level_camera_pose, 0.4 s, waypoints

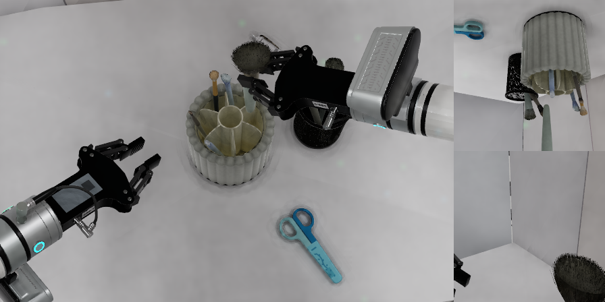R 31 753 353, -83 41 38, 41 -1 91, 18. L -100 777 257, 69 37 63, -68 1 74, 18. Camera 1029, 0 95 32, 100 0 0
R508688338417541538541499591018 L475694314569537563432501574018

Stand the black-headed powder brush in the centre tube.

R504688338417543536539499592000 L475693315569537563433500574018
